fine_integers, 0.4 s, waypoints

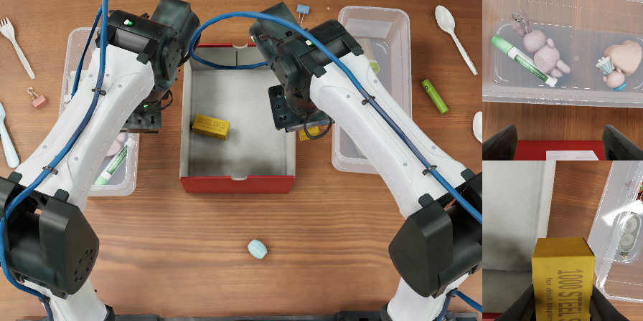R 335 -100 170, 13 -13 -98, 14 -98 15, 29. L 348 187 178, 11 39 -91, 99 5 14, 58. Camera 26 10 906, 31 0 -95, -1 -100 0
33501,-9989,17032,29842,2306,1732,2904,34790,18747,17826,-19648,-21339,-5553,5828

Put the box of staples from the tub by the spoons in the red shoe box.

32409,-4137,16100,29117,2566,1912,0,32707,25234,18096,-17923,-22359,-4594,5906
